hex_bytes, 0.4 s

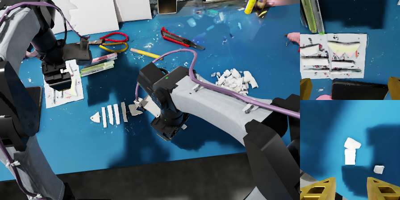R 36 660 231, 1 100 -1, 62 0 79, 30. L -279 603 387, -1 100 -1, 27 -1 -96, 82. Camera 719, -3 90 44, 100 3 0

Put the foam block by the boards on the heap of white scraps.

80B7FA8A4800800800A997FC8067F48008008001EB
